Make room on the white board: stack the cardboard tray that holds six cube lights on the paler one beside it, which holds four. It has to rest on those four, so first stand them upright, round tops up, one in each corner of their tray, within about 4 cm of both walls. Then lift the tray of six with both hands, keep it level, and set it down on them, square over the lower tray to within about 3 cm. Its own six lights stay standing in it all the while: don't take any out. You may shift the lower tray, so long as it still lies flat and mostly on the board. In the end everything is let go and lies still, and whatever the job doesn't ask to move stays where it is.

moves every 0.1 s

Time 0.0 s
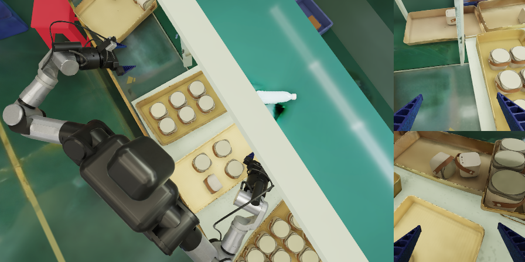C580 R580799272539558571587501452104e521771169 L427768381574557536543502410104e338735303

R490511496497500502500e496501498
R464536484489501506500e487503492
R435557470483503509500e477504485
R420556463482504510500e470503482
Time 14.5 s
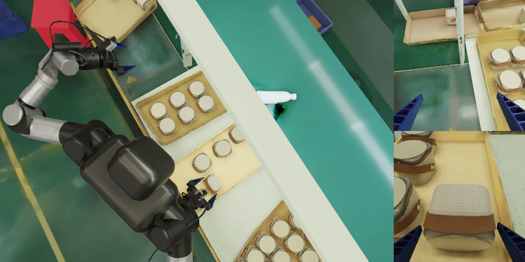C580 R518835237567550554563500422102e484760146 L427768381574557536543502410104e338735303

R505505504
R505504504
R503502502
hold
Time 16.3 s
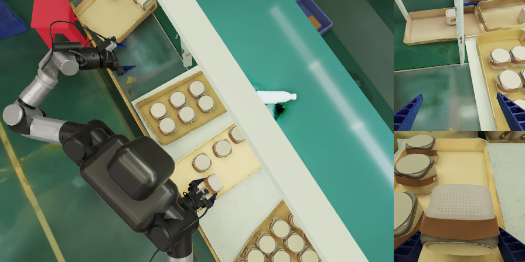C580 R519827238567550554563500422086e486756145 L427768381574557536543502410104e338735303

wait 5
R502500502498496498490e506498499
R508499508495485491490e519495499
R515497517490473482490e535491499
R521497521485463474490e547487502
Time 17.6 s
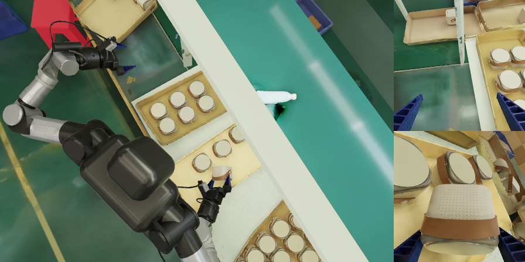C580 R533826251527548584567429520086e519741149 L427768381574557536543502410104e338735303

R537495508480458462490e544462521
R537493505482465467490e534464521
R532494503486474474490e523471517
R520494502492485485490e512483510
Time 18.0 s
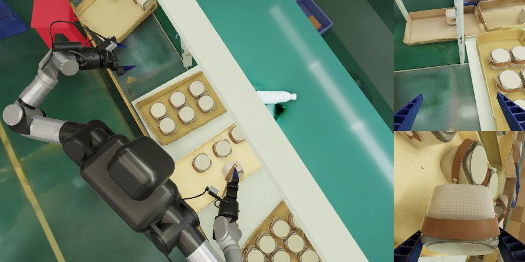C580 R545824253511560579514420558086e532728157 L427768381574557536543502410104e338735303

R510497501497495494490e504493504
R503499501
hold
R502499500
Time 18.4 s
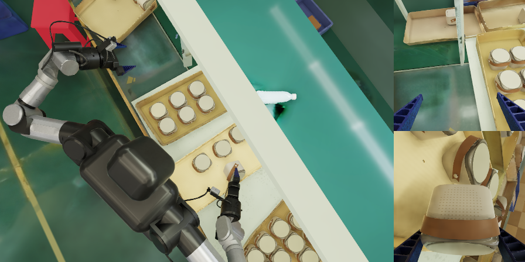C580 R546823253510561579510421560086e533726157 L427768381574557536543502410104e338735303

R502499500
R502499501
hold
R502501502500499499490e500502500
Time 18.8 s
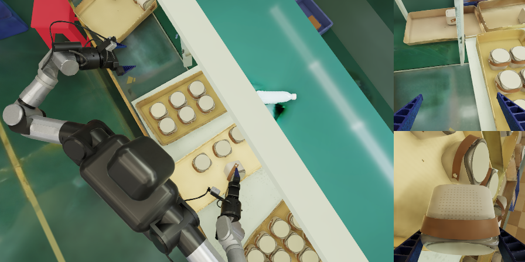C580 R547823253510561579510421560086e533727158 L427768381574557536543502410104e338735303

R504503504498494495490e501504501
R506506508496488490490e503507503
R511507512495484485490e505510506
R514510515493480481490e507513509
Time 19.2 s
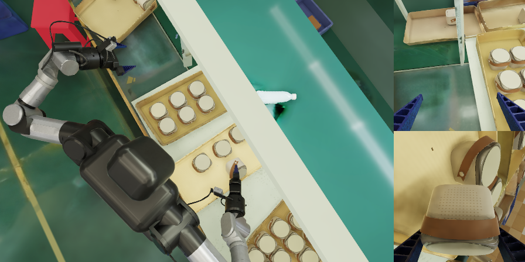C580 R550826256506565576483426565086e535730159 L427768381574557536543502410104e338735303

R517511516492477479490e509514511
R522510519491475477490e511515514
R526509519490473475490e513514518
R529507520489473475490e514513520
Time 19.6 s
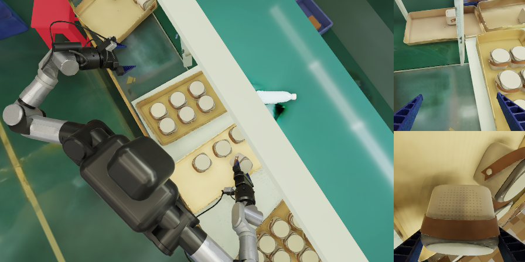C580 R559831263502575567435450557086e539735166 L427768381574557536543502410104e338735303

R530504519489474476490e514511522
R531501518490475477490e514508523
R530498517490477479490e513506523
R528496515490480482490e511504522
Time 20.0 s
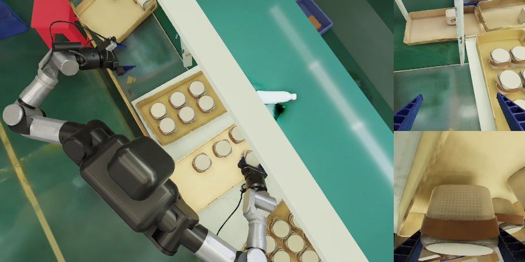C580 R571832270506583555407485532086e545738175 L427768381574557536543502410104e338735303

R524494512492484486490e509502519
R518495509494489490490e507500514
R510497505496494494490e504500509
R503499502499498498490e501500503
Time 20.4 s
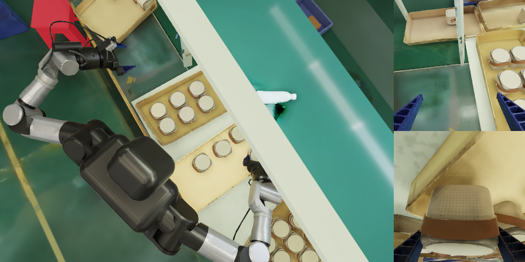C580 R577830273509586550402500519086e547739180 L427768381574557536543502410104e338735303

hold
hold
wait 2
R500503500
R500506500
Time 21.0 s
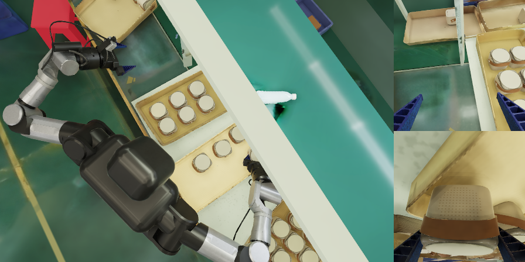C580 R577830273509586550402500519086e547739180 L427768381574557536543502410104e338735303

R500507500
R500507500
R500507500
R500507500499499500490
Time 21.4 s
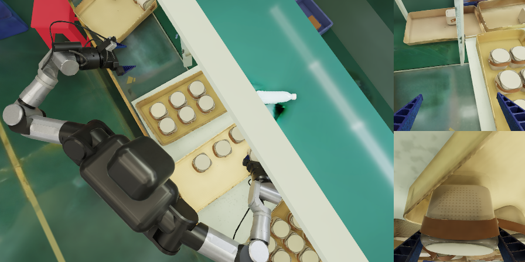C580 R577833273509586550402499519086e547741181 L427768381574557536543502410104e338735303

R500507499
R500506501
R500507501
R500506500
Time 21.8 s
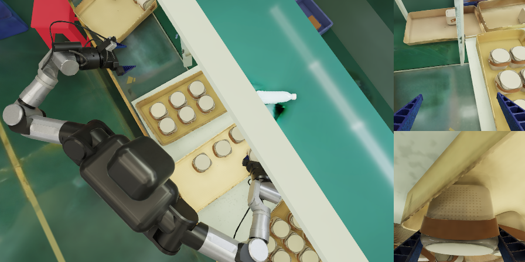C580 R577836273509587549402500518086e547743182 L427768381574557536543502410104e338735303

R500503500
hold
hold
hold
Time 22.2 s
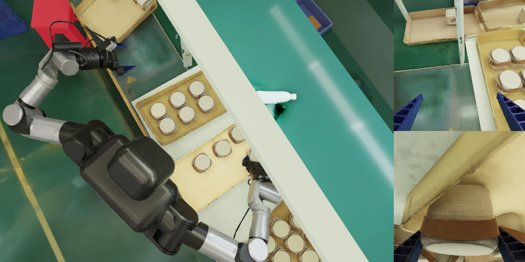C580 R577837273509587549402500518086e547743182 L427768381574557536543502410104e338735303

R500500500500500500514
R500500500500500500509
R500500500500500500506
hold
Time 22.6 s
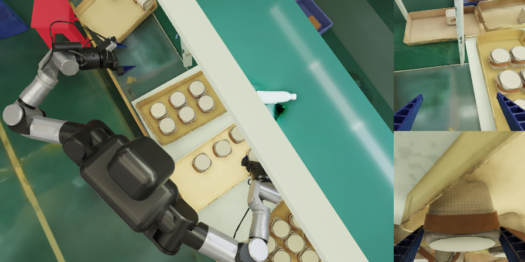C580 R577836273509587549402500518094e547742181 L427768381574557536543502410104e338735303

hold
hold
R500476500
R500452500
R487448501
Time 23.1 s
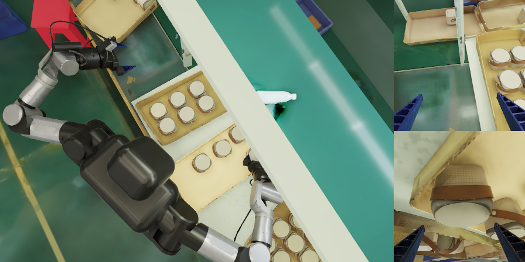C580 R577824273509587549402500519094e547735179 L427768381574557536543502410104e338735303

R470460498
R462465497
R463464497
R463464497
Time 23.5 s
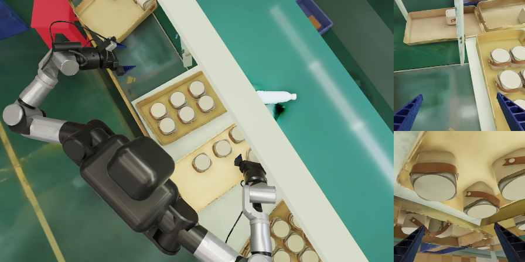C580 R563808272509587549402499519094e545720174 L427768381574557536543502410104e338735303

R463465496
R464465496
R464464496
R479479498
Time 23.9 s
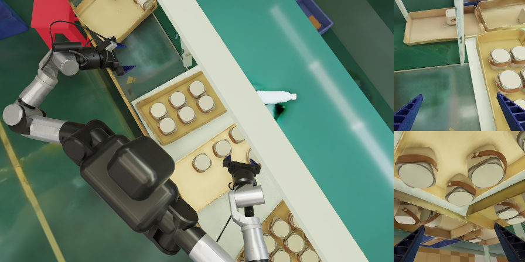C580 R549795270509587549402499519094e541707171 L427768381574557536543502410104e338735303

R493494500
hold
hold
hold
R500502500500501501500e501502500
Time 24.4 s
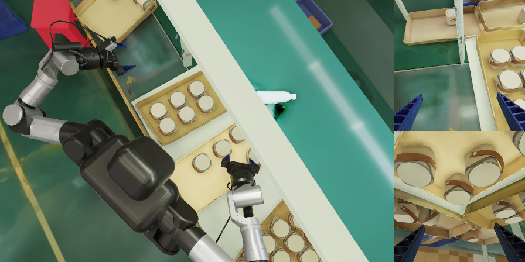C580 R548794270509587549402499518094e541707171 L427768381574557536543502410104e338735303

R501508501499505505500e504509502
R501517501498510511500e509518506
R498525503496513517500e513525511
R491533505493515521500e517531519
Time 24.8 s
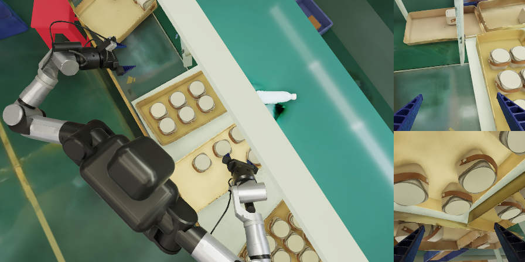C580 R547802271498590544408482534094e545715175 L427768381574557536543502410104e338735303

R482538508490515524500e519533528
R470541508486512526500e519533538
R461539507481509526500e518530547
R455535505477507523500e515524556
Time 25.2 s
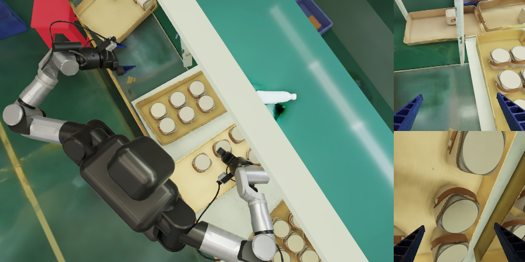C580 R531819274469592524427461556094e552727192 L427768381574557536543502410104e338735303

R455529502475504519500e510517562
R458521497473501515500e504509565
R468513494473501509500e497501566
R478507493474500504500e492495562
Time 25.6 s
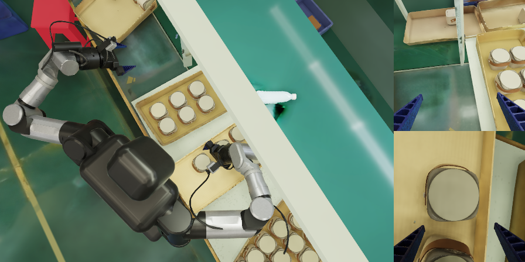C580 R514826272450586489436472572094e553731218 L427768381574557536543502410104e338735303

R488501492476499500500e487491557
R496497495480500496500e485489549
R501495497484500495500e485489538
R503495498488500495500e487491528
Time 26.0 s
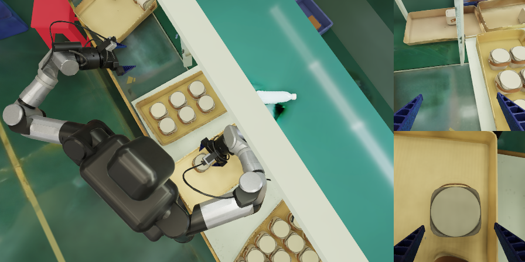C580 R511824270453582466435495576094e547727237 L427768381574557536543502410104e338735303

R504497499493500496500e492494516
R502499500e497498506
hold
hold
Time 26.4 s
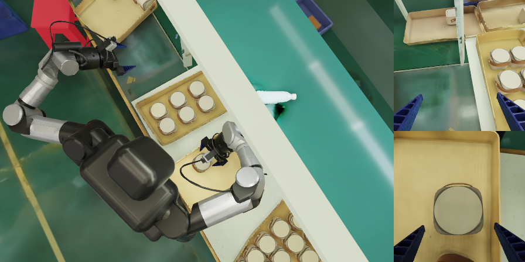C580 R511824270455581462435500576094e546726240 L427768381574557536543502410104e338735303

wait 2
R496510494500501500509
R491517490500501500509
R493513489499500501505
R495511493e502513494
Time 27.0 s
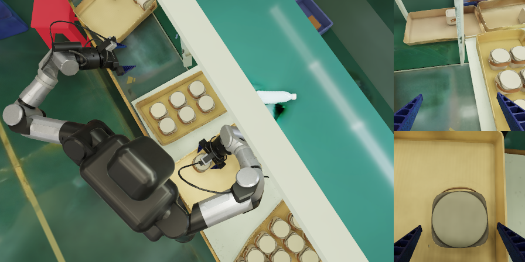C580 R509829267455581462436500577102e546729240 L427768381574557536543502410104e338735303

R495513495e502515494
R493511496
R495508498
R496507498
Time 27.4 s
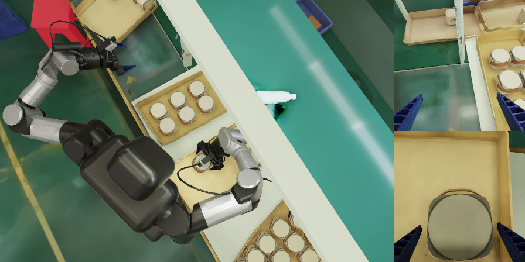C580 R507833266455581463436500577102e546733238 L427768381574557536543502410104e338735303

R497507497
R497507497
R497506497e501509495
R497506497e501510495
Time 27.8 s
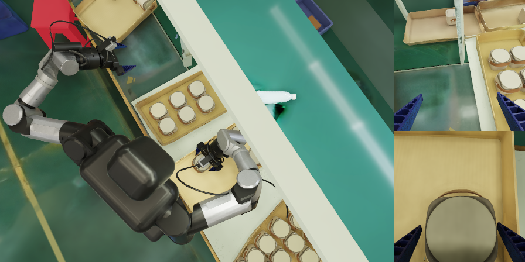C580 R506836265455581462436500577102e546735238 L427768381574557536543502410104e338735303

R497503499
hold
hold
hold
hold
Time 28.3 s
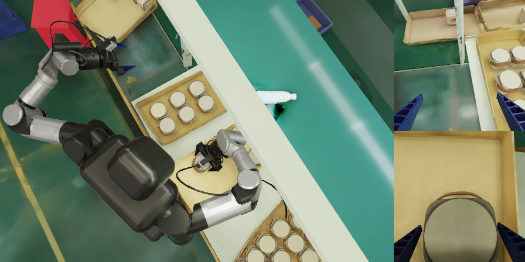C580 R506836264455581462436500577102e546736237 L427768381574557536543502410104e338735303

R500500500501500500460
R500500500500500500460
R500500500500500500460
R500500500500500500460
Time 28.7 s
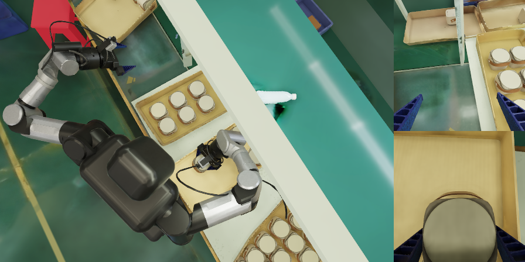C580 R506836265455581463436500577084e546736237 L427768381574557536543502410104e338735303

R500500500500500500460
R500500500500500500460
R500476500
R500452500
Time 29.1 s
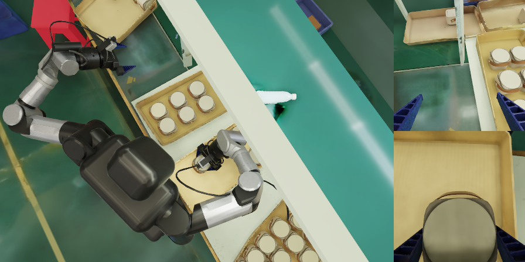C580 R506830264455581462436500577084e547733236 L427768381574557536543502410104e338735303

R500465503
R499490501
hold
hold
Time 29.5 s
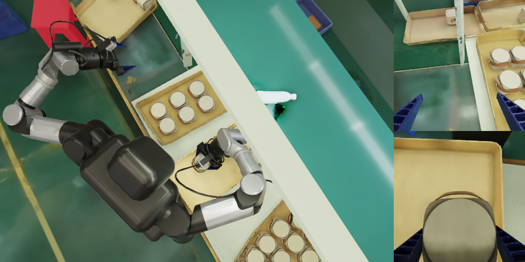C580 R505824265455581463436499577084e548729235 L427768381574557536543502410104e338735303

hold
R493504497500498499490e498501504
R472512489499491498490e493505514
R448517478499484499490e487509525
R436516469500481501490e484511529
